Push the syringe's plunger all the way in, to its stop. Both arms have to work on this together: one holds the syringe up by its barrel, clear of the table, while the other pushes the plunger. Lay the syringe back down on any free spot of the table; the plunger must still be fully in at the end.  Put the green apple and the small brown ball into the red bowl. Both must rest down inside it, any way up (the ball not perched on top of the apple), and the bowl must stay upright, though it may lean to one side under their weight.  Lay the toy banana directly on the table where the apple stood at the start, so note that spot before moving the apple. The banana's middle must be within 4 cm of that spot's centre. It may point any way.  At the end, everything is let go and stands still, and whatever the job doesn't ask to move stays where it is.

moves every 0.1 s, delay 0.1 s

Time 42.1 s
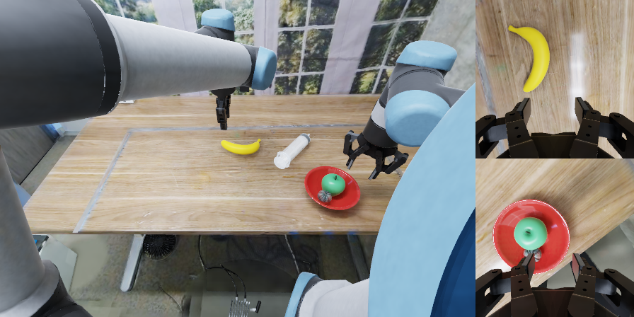C547 R579617346500600500576500435047 L488617399500600500491500400054

hold
hold
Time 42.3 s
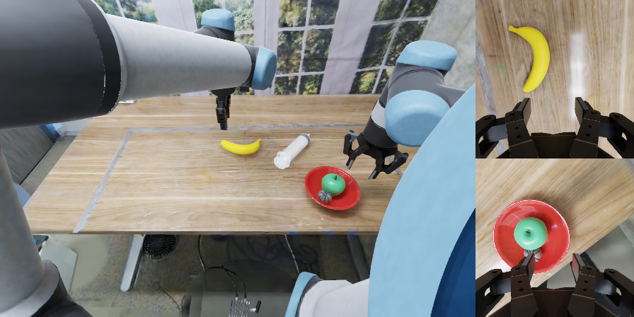C547 R579617346500600500576500435047 L488617399500600500491500400054

done
